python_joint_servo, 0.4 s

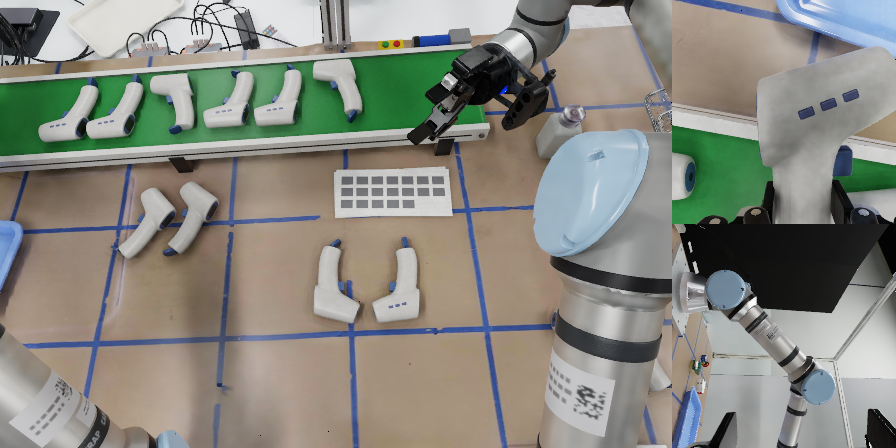R joints 84 -37 46 1 -48 78, 546 -114 318, -65 75 14, 2 -16 99, 88. L joints -54 -133 -59 -78 90 204, 705 720 154, 0 0 -100, -20 98 0, 40. Camera 178 -13 815, 40 4 -91, -3 -100 -5
right.servo_j([1.471, -0.653, 0.805, 0.020, -0.836, 1.355])
right.gripper.move(0.088)
left.servo_j([-0.940, -2.320, -1.022, -1.363, 1.565, 3.568])
left.gripper.move(0.040)

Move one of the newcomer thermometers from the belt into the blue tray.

left.servo_j([-0.720, -2.117, -1.443, -1.147, 1.563, 3.711])
left.gripper.move(0.000)
